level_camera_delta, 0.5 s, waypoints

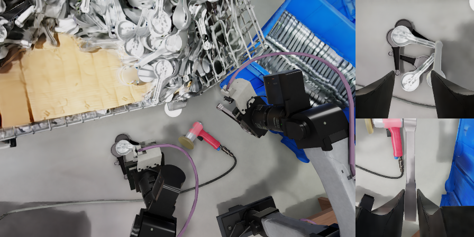R 309 569 104, -16 96 25, 61 -10 79, 16. L 20 669 -19, -25 71 66, 96 8 28, 51. Camera 873, 19 97 18, 98 -19 0

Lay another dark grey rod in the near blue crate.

R574437538513517512484 L543582516509494508499
